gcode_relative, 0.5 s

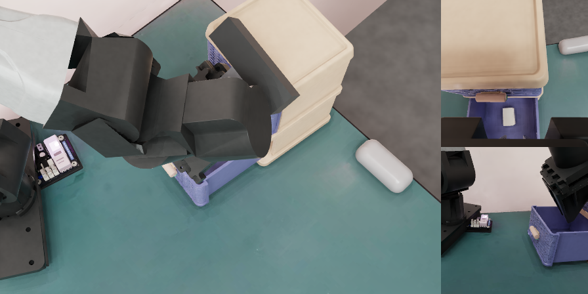R 243 -13 100, 49 37 -79, 41 -90 -16, 22. Camera 200 -282 711, 9 39 -92, 98 -22 0

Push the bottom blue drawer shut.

G91 G1 X-47.9 Y-20.0 Z-11.3 A8.7 B-2.3 C-0.1 S0.0
